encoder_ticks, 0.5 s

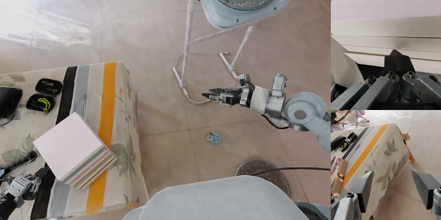R joints -152 6 120 127 116 -32 -6, 432 -162 198, 55 71 -44, 52 -70 -48, 54. L joints 144 -54 -109 -119 -42 1 57, 262 452 101, 73 -38 -57, -61 -74 -29, 0. Camera 105 47 788, 42 -6 -90, -14 -99 0
313,2117,3417,3498,3368,1689,1978,54,3690,1435,807,695,1574,2055,2702,0

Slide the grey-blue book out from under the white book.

299,2015,3400,3460,3449,1688,1991,53,3689,1445,807,672,1572,2080,2679,0
